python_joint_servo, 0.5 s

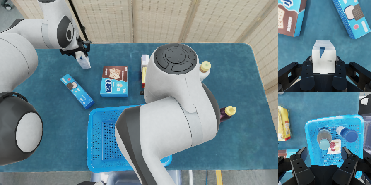R joints 15 -19 12 -138 5 119 66, 390 -42 298, -1 0 -100, -100 -6 1, 72. L joints 11 36 -5 -91 3 127 120, 691 335 131, -1 0 -100, -34 94 0, 37. Camera 239 3 854, 36 3 -93, 9 -100 1
right.servo_j([0.260, -0.325, 0.214, -2.402, 0.082, 2.077, 1.145])
right.gripper.move(0.072)
left.servo_j([0.191, 0.633, -0.086, -1.586, 0.057, 2.212, 2.099])
left.gripper.move(0.037)

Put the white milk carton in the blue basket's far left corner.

right.servo_j([0.193, -0.342, 0.114, -2.478, 0.048, 2.140, 0.986])
right.gripper.move(0.085)
left.servo_j([0.187, 0.374, -0.119, -1.896, 0.056, 2.264, 2.082])
left.gripper.move(0.000)
